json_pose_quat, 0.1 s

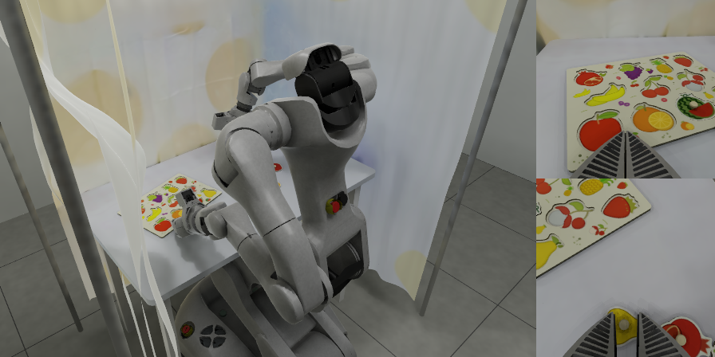R 384 -150 27, 14 31 -94, 92 -40 0, 24. L 237 170 21, 82 -9 -57, -11 -99 0, 0. Base. Camera -710 673 895, 59 -57 -56, -69 -72 0
{"right": {"position": [0.384, -0.150, 0.027], "rotation": [0.095, -0.822, -0.542, -0.147], "gripper": 0.024}, "left": {"position": [0.237, 0.170, 0.021], "rotation": [0.024, 0.885, -0.047, 0.463], "gripper": 0.000}, "base": [0.000, 0.000, 0.000]}

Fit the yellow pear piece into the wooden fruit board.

{"right": {"position": [0.383, -0.150, 0.025], "rotation": [0.095, -0.822, -0.542, -0.146]}, "left": {"position": [0.236, 0.170, 0.019], "rotation": [0.025, 0.886, -0.048, 0.461]}}
